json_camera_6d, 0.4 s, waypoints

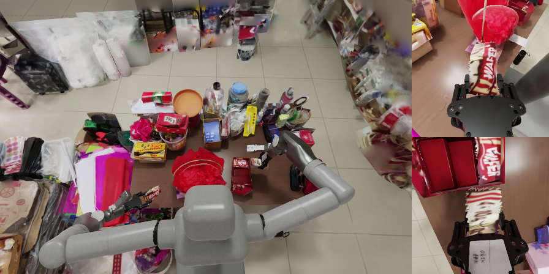R 319 150 1275, -23 47 85, 14 -85 51, 51. L -324 334 1195, 75 -26 61, 60 64 -48, 50. Camera 1334, -1 -49 -87
{"right": {"position": [0.319, 0.150, 1.275], "rotation": [-0.963, -0.236, -0.132, 0.138, -0.848, 0.512], "gripper": 0.051}, "left": {"position": [-0.324, 0.334, 1.195], "rotation": [0.266, -0.727, -0.633, 0.605, 0.637, -0.478], "gripper": 0.050}}

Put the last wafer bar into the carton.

{"right": {"position": [0.237, 0.175, 1.269], "rotation": [-0.977, -0.136, -0.166, 0.029, -0.851, 0.525], "gripper": 0.045}, "left": {"position": [-0.258, 0.319, 1.185], "rotation": [0.212, -0.618, -0.757, 0.383, 0.765, -0.517], "gripper": 0.044}}
